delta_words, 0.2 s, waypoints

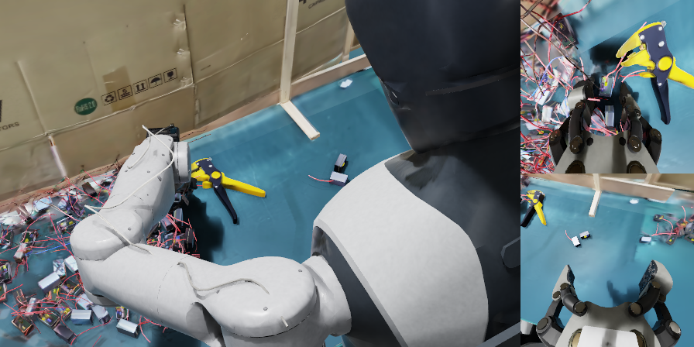R 358 1001 922, -56 60 58, 72 1 69, 121. L -186 1144 865, -3 90 43, 100 0 8, 40. Camera 1171, 0 78 62, 100 0 0

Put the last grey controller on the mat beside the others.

L right 1 down 1 tipaway 0 close 1
